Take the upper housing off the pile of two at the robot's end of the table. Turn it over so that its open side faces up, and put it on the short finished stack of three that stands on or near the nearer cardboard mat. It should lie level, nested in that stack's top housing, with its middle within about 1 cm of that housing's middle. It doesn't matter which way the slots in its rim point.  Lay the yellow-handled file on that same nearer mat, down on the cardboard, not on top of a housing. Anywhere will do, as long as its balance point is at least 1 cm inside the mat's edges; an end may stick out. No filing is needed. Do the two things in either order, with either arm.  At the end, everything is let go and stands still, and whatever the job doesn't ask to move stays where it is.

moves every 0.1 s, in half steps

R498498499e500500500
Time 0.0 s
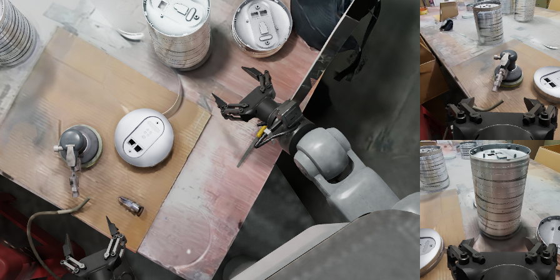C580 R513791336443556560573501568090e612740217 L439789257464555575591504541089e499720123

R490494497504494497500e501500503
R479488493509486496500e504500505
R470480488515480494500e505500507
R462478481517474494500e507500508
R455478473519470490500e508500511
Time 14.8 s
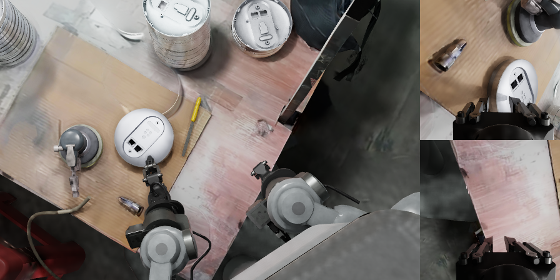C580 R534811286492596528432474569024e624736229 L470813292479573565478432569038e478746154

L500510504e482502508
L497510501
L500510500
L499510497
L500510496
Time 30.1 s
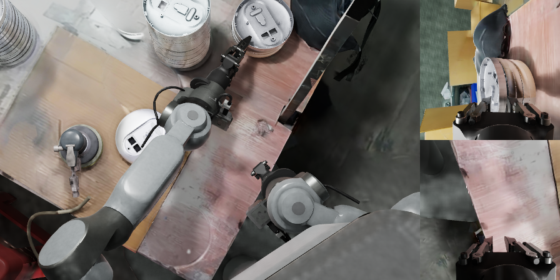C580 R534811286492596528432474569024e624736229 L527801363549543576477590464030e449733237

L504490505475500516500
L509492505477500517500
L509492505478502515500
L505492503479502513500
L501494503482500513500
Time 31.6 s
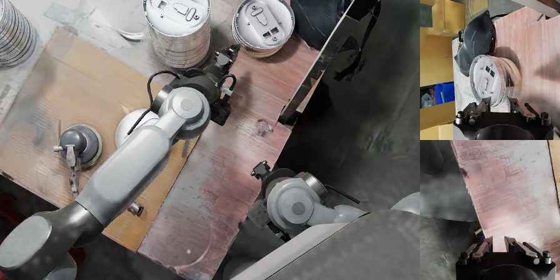C580 R534811286492596528432474569024e624736229 L519790352540565564465576445030e436723237

L490456465511502492500
L495466477510502494500
L498482487
L501494494
hold
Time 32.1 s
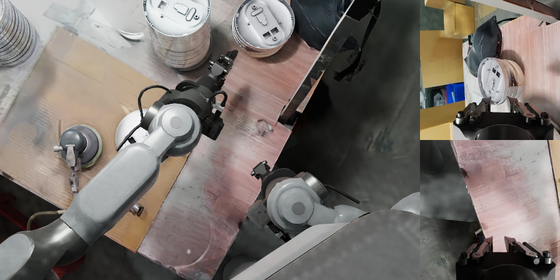C580 R534811286492596528432474569024e624736229 L518784348543560567467580450030e430723231

hold
hold
hold
hold
hold
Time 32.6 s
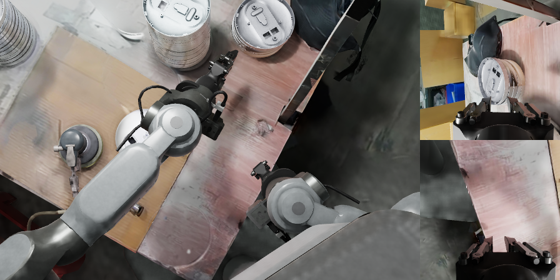C580 R534811286492596528432474569024e624736229 L518784348543560567467580450030e430723231

hold
hold
hold
hold
hold
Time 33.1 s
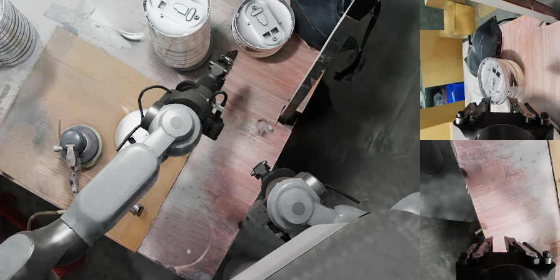C580 R534811286492596528432474569024e624736229 L518784348543560567467580450030e430723231

hold
hold
hold
hold
hold
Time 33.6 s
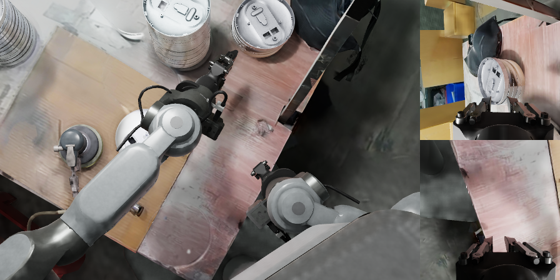C580 R534811286492596528432474569024e624736229 L518784348543560567467580450030e430723231

done
